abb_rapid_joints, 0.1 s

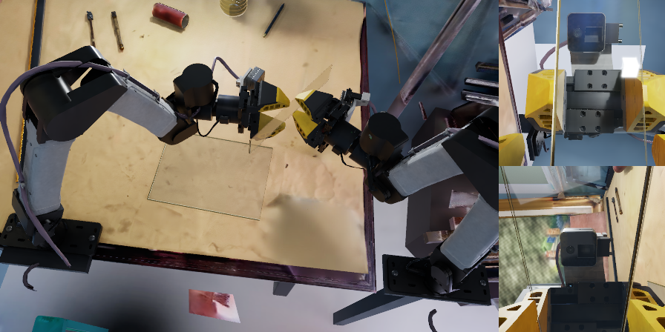R joints 42 102 25 75 -13 90, 287 -88 154, 57 82 -2, -2 -1 -100, 52. L joints -47 122 56 64 42 -91, 269 -50 148, 2 -100 -2, 2 -2 100, 74. Camera -193 -21 820, 45 3 -89, 11 -99 2
T_ROB_R: MoveAbsJ [41.9,101.5,24.6,75.5,-13.0,89.9], vmax, fine, tool0;
T_ROB_R: g_MoveTo 52.0;
T_ROB_L: MoveAbsJ [-46.8,121.7,56.3,64.3,42.2,-91.0], vmax, fine, tool0;
T_ROB_L: g_MoveTo 74.0;

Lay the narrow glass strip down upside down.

T_ROB_R: MoveAbsJ [42.0,101.8,25.1,75.8,-13.0,90.0], vmax, fine, tool0;
T_ROB_R: g_MoveTo 46.5;
T_ROB_L: g_MoveTo 63.8;
